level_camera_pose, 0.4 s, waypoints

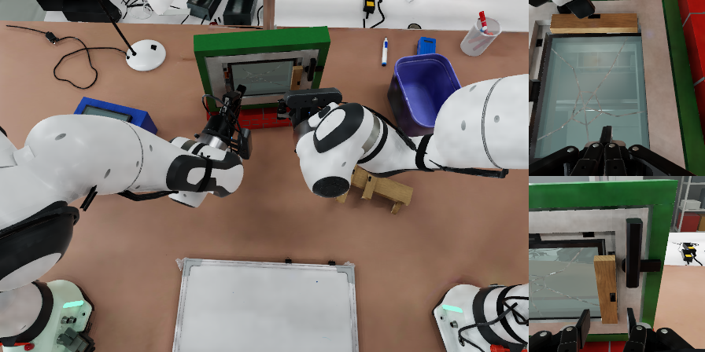R 97 719 527, -8 40 91, 100 0 9, 44. L -58 743 560, 38 -1 93, 0 100 2, 0. Camera 927, 1 93 38, 100 -1 0
R524680382492540591600500509044 L485686390538499593500600502000

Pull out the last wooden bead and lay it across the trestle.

R523681390491541591600500510045 L485686390537499593500600502000
